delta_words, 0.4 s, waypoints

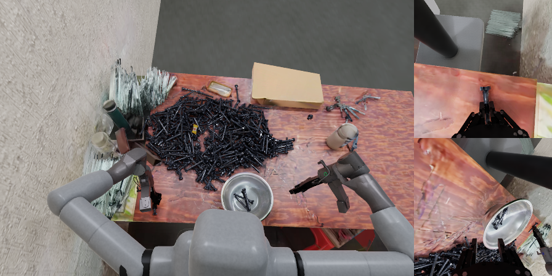R 352 1044 290, -51 86 -7, -70 -46 -54, 38. L -258 1205 253, 8 86 -50, -99 -1 -17, 8. Camera 1217, -1 89 45, 100 1 0

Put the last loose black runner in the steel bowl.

R right 0 tipaway 0 open 1 L right 9 up 64 close 7
